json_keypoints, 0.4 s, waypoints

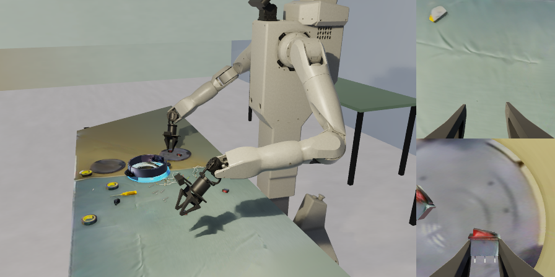R 494 -504 28, 17 37 -91, 90 -43 0, 27. L 599 459 165, 71 13 -69, 17 -99 -1, 41. Base. Camera 796 1673 898, -23 -91 -34, -97 24 0
{"right": {"points": [473.7, -548.0, 137.4, 473.3, -493.7, 27.8, 515.6, -514.0, 27.7]}, "left": {"points": [513.6, 443.7, 248.1, 604.0, 429.2, 164.9, 593.7, 489.0, 165.3]}, "base": [0.0, 0.0, 0.000]}

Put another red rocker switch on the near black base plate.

{"right": {"points": [474.3, -547.5, 137.4, 465.1, -489.4, 27.8, 524.3, -517.8, 27.4]}, "left": {"points": [512.7, 442.8, 247.4, 603.7, 429.3, 164.4, 593.1, 490.1, 165.8]}, "base": [-0.1, -0.1, 0.000]}
